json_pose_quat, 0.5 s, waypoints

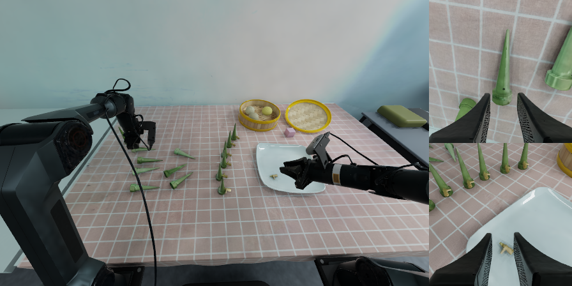R 281 -205 101, 59 54 -60, 67 -74 -1, 23. L 456 371 61, 13 21 -97, -98 -11 -16, 29. Camera 10 49 515, 69 -3 -72, -4 -100 0
{"right": {"position": [0.281, -0.205, 0.101], "rotation": [0.165, -0.836, -0.321, -0.414], "gripper": 0.023}, "left": {"position": [0.456, 0.371, 0.061], "rotation": [0.123, -0.745, 0.655, 0.018], "gripper": 0.029}}

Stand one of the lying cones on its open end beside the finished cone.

{"right": {"position": [0.281, -0.204, 0.101], "rotation": [0.165, -0.836, -0.320, -0.414]}, "left": {"position": [0.461, 0.374, 0.049], "rotation": [0.133, -0.723, 0.676, 0.059], "gripper": 0.030}}
